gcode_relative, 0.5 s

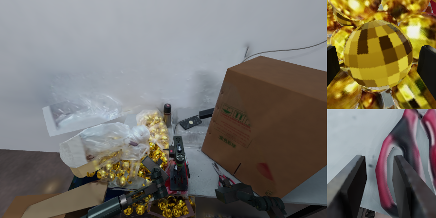R 434 -338 31, 53 11 -84, 21 -98 1, 22. L 540 49 88, 57 8 -82, -53 -73 -44, 68. Base. Camera 105 -1 891, 77 -1 -64, -1 -100 0

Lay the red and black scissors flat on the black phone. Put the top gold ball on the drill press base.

T1 G91 G1 X0.8 Y-0.3 Z-8.0 A-0.1 B0.0 C0.0 S21.3
T2 G91 G1 X0.0 Y0.0 Z0.0 A0.0 B0.0 C0.0 S66.7
